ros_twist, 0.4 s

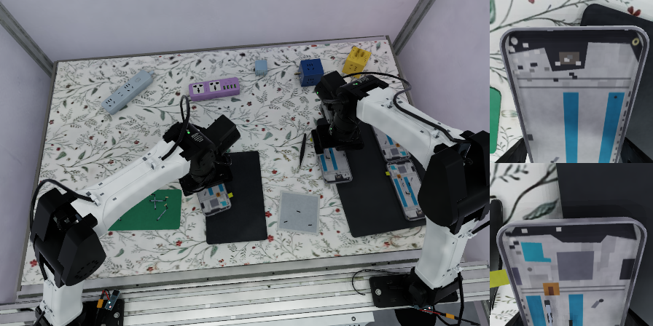R 364 -258 45, -8 -3 -100, 4 -100 2, 75. L 296 81 57, 1 0 -100, 26 -96 1, 76. Camera 62 1 790, 36 -2 -93, -8 -100 0

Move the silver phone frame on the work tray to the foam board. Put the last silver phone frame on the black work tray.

right_twist: {linear: {x: 0.046, y: -0.104, z: -0.031}, angular: {x: 0.01, y: 0.00, z: 0.02}}
right_gripper: {position: 0.068}
left_twist: {linear: {x: -0.056, y: -0.130, z: -0.004}, angular: {x: 0.00, y: 0.01, z: -0.36}}
left_gripper: {position: 0.065}
